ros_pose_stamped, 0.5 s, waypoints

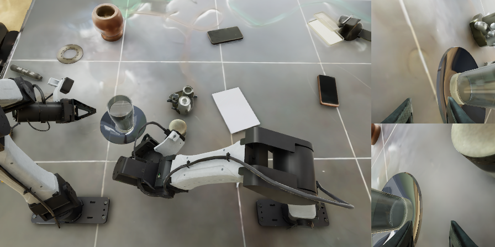R 198 104 50, 83 18 -52, -29 -66 -69, 33. L 294 306 49, 35 -77 -54, -28 -63 72, 32. Camera -84 25 720, 46 -4 -89, 1 -100 4
right_pose: {position: {x: 0.1982, y: 0.1042, z: 0.0498}, orientation: {x: -0.814, y: 0.315, z: -0.407, w: 0.269}}
right_gripper: {position: 0.0331}
left_pose: {position: {x: 0.2941, y: 0.3059, z: 0.0491}, orientation: {x: 0.876, y: -0.050, z: 0.222, w: 0.425}}
left_gripper: {position: 0.0322}

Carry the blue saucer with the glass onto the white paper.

right_pose: {position: {x: 0.2315, y: 0.1307, z: 0.0289}, orientation: {x: -0.814, y: 0.316, z: -0.404, w: 0.271}}
right_gripper: {position: 0.0279}
left_pose: {position: {x: 0.2961, y: 0.2674, z: 0.0312}, orientation: {x: 0.876, y: -0.051, z: 0.225, w: 0.423}}
left_gripper: {position: 0.0316}
